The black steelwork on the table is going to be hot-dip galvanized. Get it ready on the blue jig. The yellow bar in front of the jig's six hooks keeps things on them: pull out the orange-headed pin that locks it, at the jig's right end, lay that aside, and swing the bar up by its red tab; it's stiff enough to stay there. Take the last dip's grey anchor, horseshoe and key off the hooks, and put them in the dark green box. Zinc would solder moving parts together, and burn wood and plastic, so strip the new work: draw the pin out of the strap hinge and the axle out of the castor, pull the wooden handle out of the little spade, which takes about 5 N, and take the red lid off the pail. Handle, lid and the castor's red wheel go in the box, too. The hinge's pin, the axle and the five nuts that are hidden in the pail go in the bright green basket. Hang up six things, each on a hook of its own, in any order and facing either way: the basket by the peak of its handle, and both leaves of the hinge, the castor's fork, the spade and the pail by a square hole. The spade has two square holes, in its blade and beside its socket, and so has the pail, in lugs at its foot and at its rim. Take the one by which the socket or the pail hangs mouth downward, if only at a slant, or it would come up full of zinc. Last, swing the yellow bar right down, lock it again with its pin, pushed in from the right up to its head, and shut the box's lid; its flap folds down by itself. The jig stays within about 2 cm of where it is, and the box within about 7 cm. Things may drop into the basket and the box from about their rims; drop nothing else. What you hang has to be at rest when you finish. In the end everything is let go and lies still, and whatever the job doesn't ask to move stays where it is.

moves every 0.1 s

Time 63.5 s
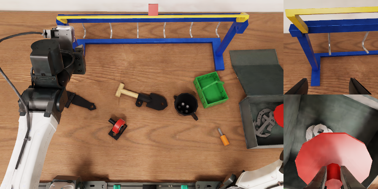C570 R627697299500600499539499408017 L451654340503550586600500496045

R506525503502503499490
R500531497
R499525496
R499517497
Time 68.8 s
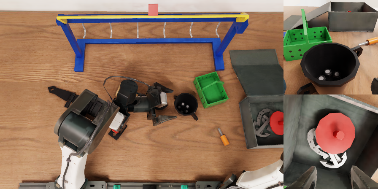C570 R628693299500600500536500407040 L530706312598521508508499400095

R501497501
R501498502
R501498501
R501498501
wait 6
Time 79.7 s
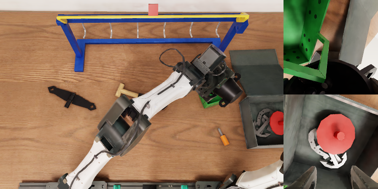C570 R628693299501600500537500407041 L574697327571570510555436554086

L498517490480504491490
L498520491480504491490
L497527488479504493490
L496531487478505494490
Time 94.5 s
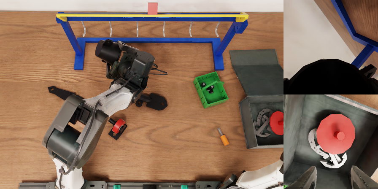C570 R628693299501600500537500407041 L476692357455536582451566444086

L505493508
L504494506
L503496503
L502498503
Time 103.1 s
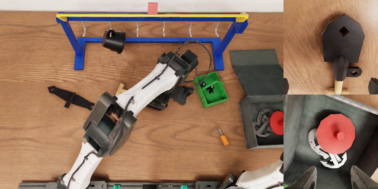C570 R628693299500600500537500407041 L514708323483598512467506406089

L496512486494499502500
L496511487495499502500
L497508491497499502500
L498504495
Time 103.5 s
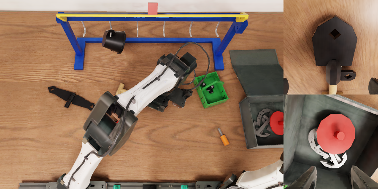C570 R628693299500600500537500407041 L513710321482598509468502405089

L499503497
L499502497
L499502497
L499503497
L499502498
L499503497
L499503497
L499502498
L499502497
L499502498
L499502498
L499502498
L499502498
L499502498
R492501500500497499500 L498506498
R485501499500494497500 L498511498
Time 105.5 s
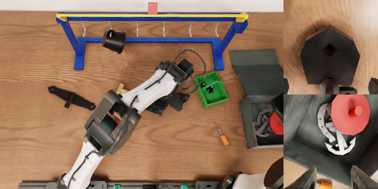C570 R610693297509599505557499418041 L512719319481598508468502405089

R433503485504469485500 L498519498498503500500
R433504485505469485500 L498513499
R434505485507470486500 L499507500
R435505486509472487500 L499503501
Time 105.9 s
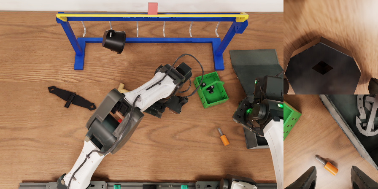C570 R587693294517597518582496443041 L512723318481598507467500406089

R436505486511475489500 L499501502500502500460
R437505488513477491500 L499501501500501500460
R438505489514478494500 L499501502500501500460
R438505489515479495500 L499501501500501500460
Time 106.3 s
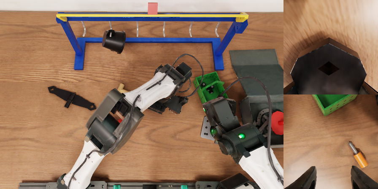C570 R557694289511591539598496482041 L512724319481598507467501406058

R438504489516480498500 L499501501500501500460
R438503490517481500500 L499501501500501500460
R443503492516483502500 L498501501
R446505493514483502500 L498501501
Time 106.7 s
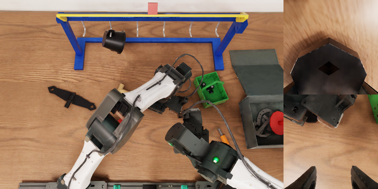C570 R535693286494584554600501509041 L512724319481598507467501406058

R467516503510490499500 L499494501
R485525513506496497500 L498488501
R500526514503499494500 L500477505500500499490
R506523511501499493500 L501466510501498499490
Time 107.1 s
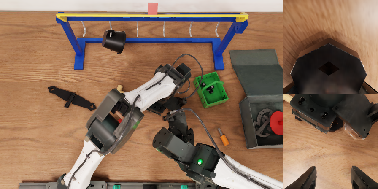C570 R523698288484578560598505519041 L510723317479598504467497406058

R508515507501500494500 L512463526505486495490
R507511503500500494500 L520466537507475492490
R506509501500500495500 L521480532506463491490
R506508501500500496500 L519491523505456491490
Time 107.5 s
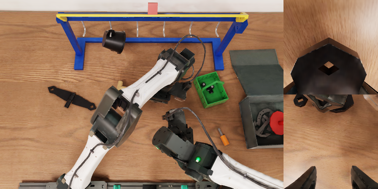C570 R524700289486579560598503519041 L514715325482598501490499401058

R505507501500500496500 L517494513504452492490
R505507501500500496500 L517493508504450492490
R505507501500500497500 L515491505503449493490
R505506501500500497500 L513490503502448494490
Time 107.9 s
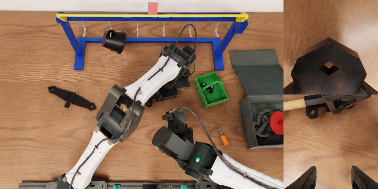C570 R524700289486579560598503519041 L518717325487599495536500407058

R505506501500500497500 L511490501502447495490
R505506501500500497500 L510490499501447495490
R505506501500501497500 L508488496500447496490
R505507501500501497500 L506487494499447497490
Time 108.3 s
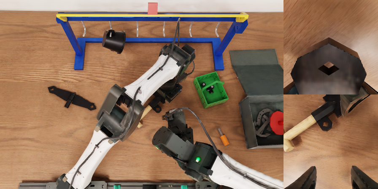C570 R524700289486579560598502520041 L520717323492599490572499431058

R505506501500501497500 L503485491498447498490
R505506501500501497500 L501482489498448499490
R505506501500501497500 L501475491499450498490
R505506501500501497500 L502467493501453498490
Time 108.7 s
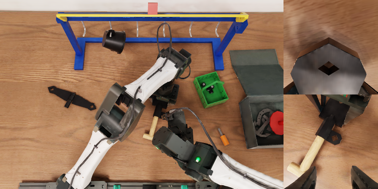C570 R524700289486579560598502520041 L519720318493598480596501473058

R505506501500501497500 L503464495502460497490
R505506501 L503467497502466497490
R505504502 L503471498502474497490
R504502502 L502474500502480497490
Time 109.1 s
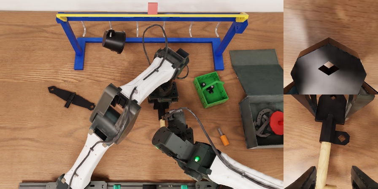C570 R525701289488579560598501519041 L519717314499597477599504510058

R502501502 L502476502503487497490
R502501502 L503476504504492496490
R502501501 L503476506505495496490
R502501501 L503476506505497495490
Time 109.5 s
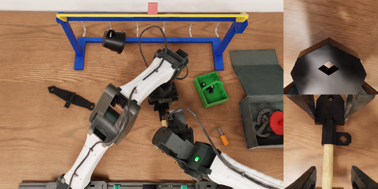C570 R525701289488579560598501519041 L519717314499597476598505517058

R502501502 L503476506505498495490
R502501502 L503475506505498496490
R502501501 L503475506505498496490
R502501501 L503476507505498495490
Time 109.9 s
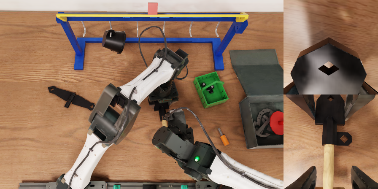C570 R525701289488579560598501519041 L519717314500597476598505518058

R502501501 L504476507505499495490
R502501501 L503476507505499495490
R502501502 L503476507505499495490
R502501502 L503476507505499495490
L503476507505499496490
R502500501 L504476507506499496490
L504476507506499496490
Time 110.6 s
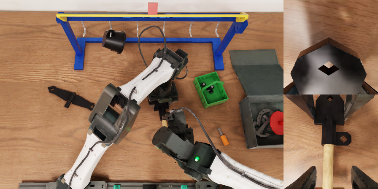C570 R525701289488579560598501519041 L519717314500597476598505518058

L504476507506499496490
L503476507506499496490
L504476507506499496490
L503476506505499496490
L503476506505499496490
L504476507506499495490
L504476507506499495490
L503476506505499496490
L503476506505499496490
L503476506505499496490
L503476507505499496490
L504476507505499496490
R498505501 L502488503503500498490
R497510501498500501500 L501500498500501500490
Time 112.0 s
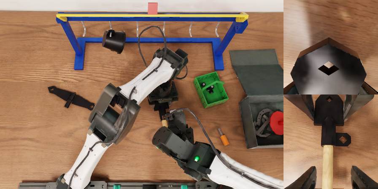C570 R525702290488579561598500519041 L519717314500597476598505519058

R495518502496501501500
R494523501494501502500
R493522499494500503500
R494517497494500503500 L501498500
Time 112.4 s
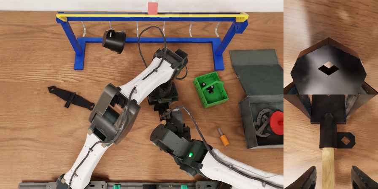C570 R524708291489580559599501517041 L519717314500597476598505519058

R495510496495500503500
R495505497496500503500
R496502497497500503500
R496502497498500502500 L500498501
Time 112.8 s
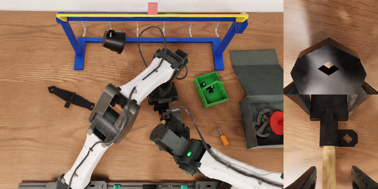C570 R524709291489581557598501517041 L519717314500597476598505519058

R496502497498500502500 L500498501
R496501498498500502500
R496501498498500503500
R496501498498500503500
R496501498498500502500
R496501497
R496501497498500502500
R496501497498500502500
R496501497498500502500
R496501497498500502500
R496501498
R497501498
R497500499
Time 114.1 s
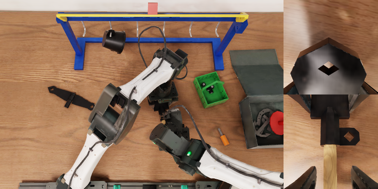C570 R523710291488582556599503517041 L519717314500597476598505519058

R497499499
R498499500
R498499500
R498499500
R498499500
R498499500
R498499500
R498499500
R498499500
R498499500
R498502503
R497505505
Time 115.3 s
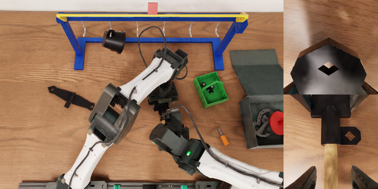C570 R523711291488582556599503517041 L519717314500597476598505518058

R496511508501500501500
R496515509
R501516507500499500500
R504514504
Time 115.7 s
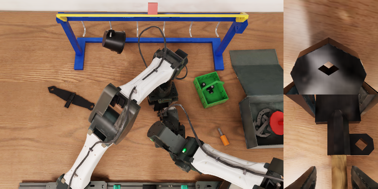C570 R520714294485581557598506516041 L519717314500597476598505518058

R505508501
R504505500
R504503500500499498460
R503503500500499498460
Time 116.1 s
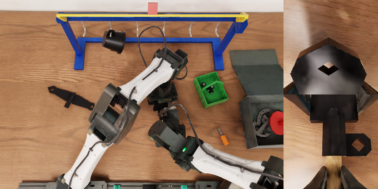C570 R521715294486581557598506516017 L518717314499597476598505518058

R502502500500499499483
R501502499500499499484 L502499500
R501502499500499499484 L502499500
R501502499 L502499500
R502502500 L502499500
R502502500
R501502499 L502499500
R501502499 L502499501
R502502499
R502502499 L502499500
R501502499 L502499500
R502502499 L502499500
R501502499
R502502499
R502502499
R502502499
R502502499
R502502499
R501502499
R501502499
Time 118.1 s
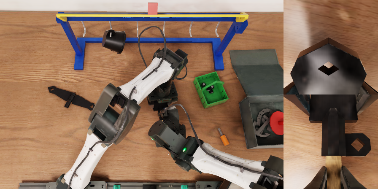C570 R521715294486581557598505517016 L518717314499597476598505518058

R501502499
R501502499
R501502499
R501502499
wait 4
R502505494497498498506 L500499507503499499490
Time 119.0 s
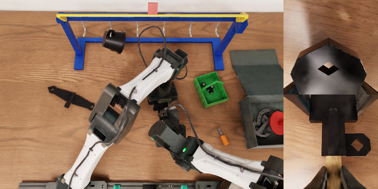C570 R521716294486581557598505517016 L518717314499597476598505518058

R503508489495497497500 L498500515505498499490
R506510486494497492500 L498500518506499504490
R507512484493496487500 L497500520507499509490
R508514481491496488500 L496501528510499508490
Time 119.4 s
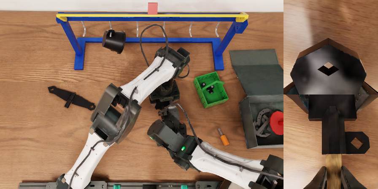C570 R523715295493581558599498516017 L520716315499597477598505518058

R508519475489495492500 L492503533513498505490
R505519474488495501500 L489500532513497499490
R503518472487496507500 L487499533514497495490
R500517470486496511500 L484497533514497494490
